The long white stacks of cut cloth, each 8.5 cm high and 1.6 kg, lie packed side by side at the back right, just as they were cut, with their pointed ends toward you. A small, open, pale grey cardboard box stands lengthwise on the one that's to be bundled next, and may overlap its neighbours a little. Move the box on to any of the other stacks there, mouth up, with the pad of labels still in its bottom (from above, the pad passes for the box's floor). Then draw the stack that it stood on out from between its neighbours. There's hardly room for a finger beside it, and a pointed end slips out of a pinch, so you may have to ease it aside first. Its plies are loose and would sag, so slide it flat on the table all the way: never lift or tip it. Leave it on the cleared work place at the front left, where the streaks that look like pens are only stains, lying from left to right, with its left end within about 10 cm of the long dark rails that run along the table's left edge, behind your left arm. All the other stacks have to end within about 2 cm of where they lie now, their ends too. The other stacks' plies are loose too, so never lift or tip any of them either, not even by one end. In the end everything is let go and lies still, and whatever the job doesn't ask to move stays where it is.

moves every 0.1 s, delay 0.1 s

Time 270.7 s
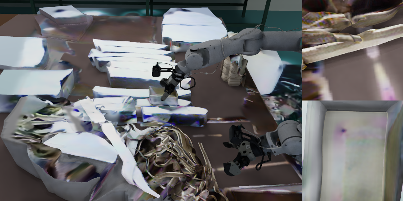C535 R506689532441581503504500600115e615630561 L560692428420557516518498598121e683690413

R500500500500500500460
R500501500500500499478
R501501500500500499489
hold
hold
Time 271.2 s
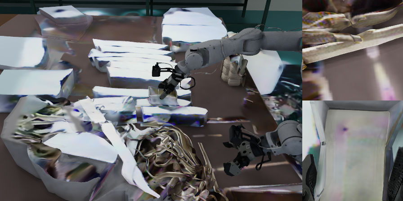C535 R506689532441581502504500600071e615630561 L560692428420557516518498598121e683690413

hold
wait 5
R500485502
R501469504
R500470517500502502500
R502482529500503502500
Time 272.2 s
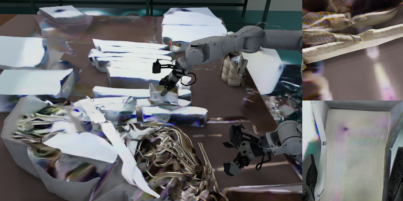C535 R507683534443582503505499600071e616627563 L560692428420557516518498598121e683690413

R504493530500503501500
R504494530500503501500
R505495532499503501500
R504496531499503501500
R504496531500504501500
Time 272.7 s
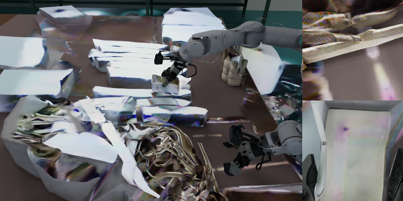C535 R510681550443582506510499599071e619626574 L560692428420557516518498598121e683690413

R505496531500503502500
R504496529500503502500
R504497532500503501500
R504496533500503501500
R504496531500503501500
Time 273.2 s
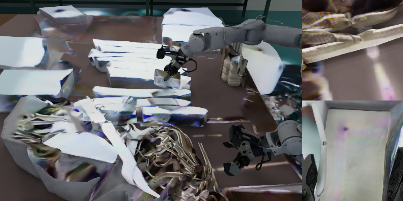C535 R513681566443582510516499599071e624626583 L560692428420557516518498598121e683690413

R504496530500503501500
R505496532500503501500
R504496530500503501500
R503498528500503501500
R502500525
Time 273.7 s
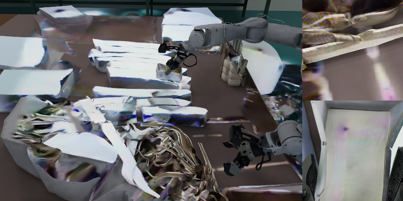C535 R517682581444582512521499598071e629626589 L560692428420557516518498598121e683690413

R502501524500502502500
R502500519500502502500
R500504509
R498506501
R498507499
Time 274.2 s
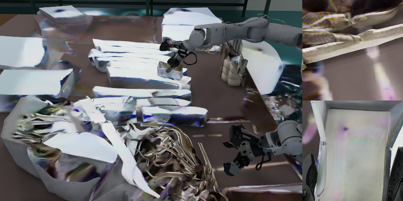C535 R518684590443581514523499597071e631627592 L560692428420557516518498598121e683690413

R497504499
R497503499
R497503499
R497504498
R497503498
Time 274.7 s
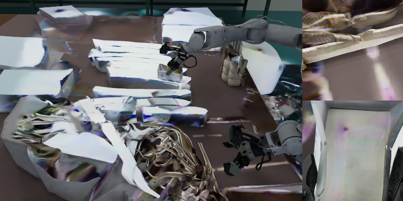C535 R519688591444581514523499597071e631628592 L560692428420557516518498598121e683690413

R497500498
R497499497
R498499497
R498499497
R498499497
R498498497
R498499498
R498499498
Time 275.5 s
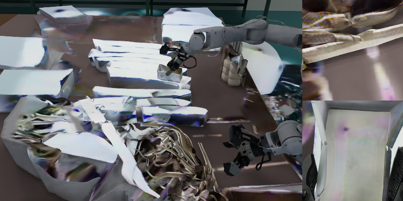C535 R518689591443581514524499597071e631629592 L560692428420557516518498598121e683690413

R499499498
hold
hold
hold
R500500500500501500540
R500500500500501500540
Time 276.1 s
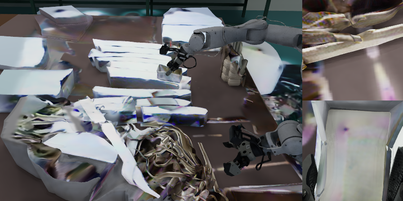C535 R518688590443581514524500597082e631629592 L560692428420557516518498598121e683690413

R500500500500500500528
R500500501500500500509
hold
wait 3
R508483499
R515466497
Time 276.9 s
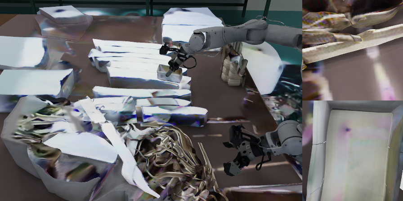C535 R519687590444581514524500597110e632628593 L560692428420557516518498598121e683690413

R518458490500499500500
R520461484500498500500
R517477474500496500500
R514492470501496500500
R514500467501496498500
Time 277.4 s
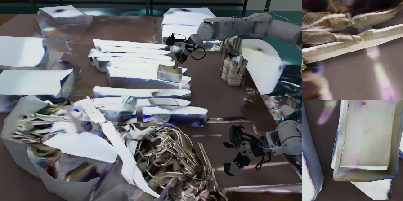C535 R527673581443581512521500598110e637622598 L560692428420557516518498598121e683690413

R514501466500496498500
R512500465500495499500
R512502464500495499500
R512502464500495498500
R513502463500495498500
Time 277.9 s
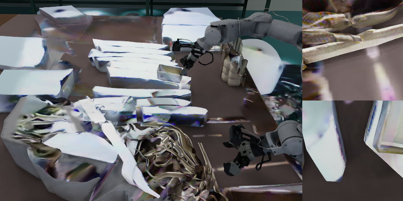C535 R534674565445583509515500599110e636622597 L560692428420557516518498598121e683690413

R513502463500495499500
R513502463500495498500
R513502464500496498500
R512501466500496499500
R508501477500496499500
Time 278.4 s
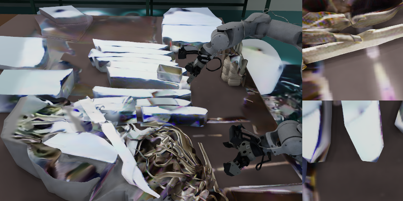C535 R540675547447585505509499600110e633621594 L560692428420557516518498598121e683690413

R506501482500497499500
R506501483
R507501481500497499500
R506501484500497499500
R504501488
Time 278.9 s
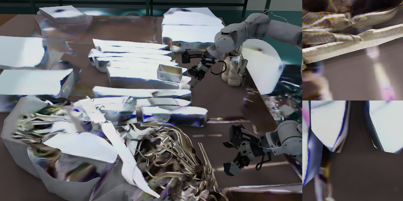C535 R543675538448585503505499600110e631621592 L560692428420557516518498598121e683690413

R503501490
R503501491499499499500
R504501492
R503500493500498500500
R503500492
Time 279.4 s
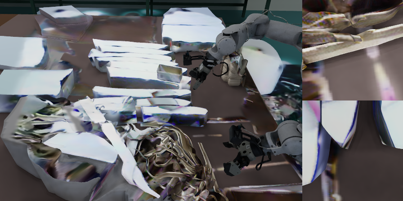C535 R545675535448586502503500600110e630621591 L560692428420557516518498598121e683690413

R502500494
R501500497
hold
hold
hold
R501511498500500498460
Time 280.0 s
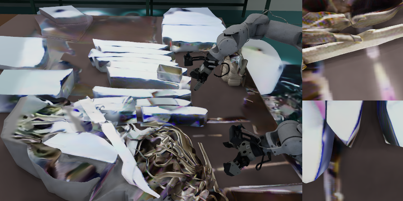C535 R545675533448586501502500600110e630622590 L560692428420557516518498598121e683690413

R502521497500500497460
R503527498500500497460
R503528498500500496470
R503528499500500496482
R502527499500500497493
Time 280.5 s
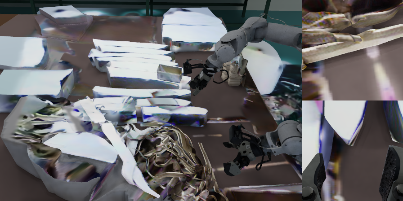C535 R546686532452588501502500600053e628626589 L560692428420557516518498598121e683690413

R502527499500500497500
R502527498500500497500
R500527499
R499526500
R499523504
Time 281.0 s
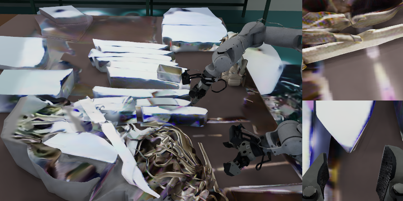C535 R546698531455589501502500600049e628631587 L560692428420557516518498598121e683690413

R499521506
R500513511
R501506515
R499501513
R499501514
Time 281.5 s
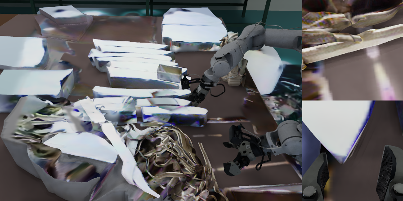C535 R547705533456590500500500600050e629635588 L560692428420557516518498598121e683690413

R499501514
R499501515
R499500512
R498500506
R498500501
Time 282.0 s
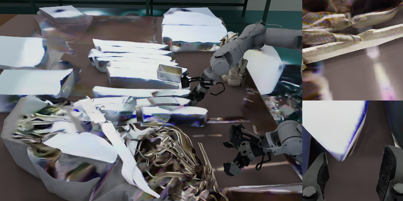C535 R547705536456590500501500600050e630635589 L560692428420557516518498598121e683690413

R497500498
R497500497
R498500498
hold
hold
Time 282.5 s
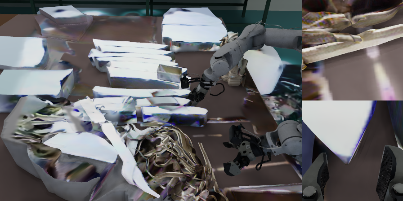C535 R547705535456590501501500600050e629635588 L560692428420557516518498598121e683690413

R499500502
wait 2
R493500496500501499515
R486500491500501499515
R481499492500500500509
R482499496
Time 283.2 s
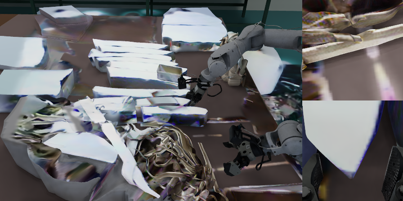C535 R543705534456590502503500600062e627635585 L560692428420557516518498598121e683690413

R484499499
R487500499
R490500498
R492500499
R493499499
